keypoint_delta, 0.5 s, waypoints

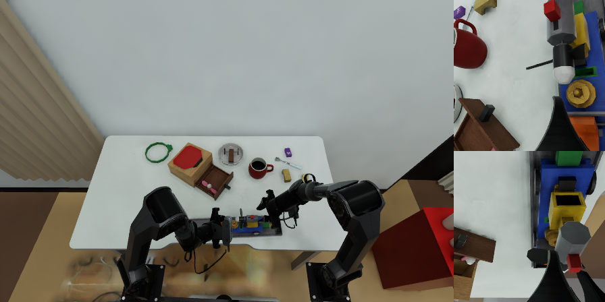R 122 921 332, -50 87 -1, 4 1 -100, 45. L -6 942 304, 61 67 43, 2 53 -85, 38. Camera 1065, -1 82 57, 100 1 0

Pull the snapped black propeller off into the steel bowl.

R497505500500499495501499505 L503496502504494507504497498
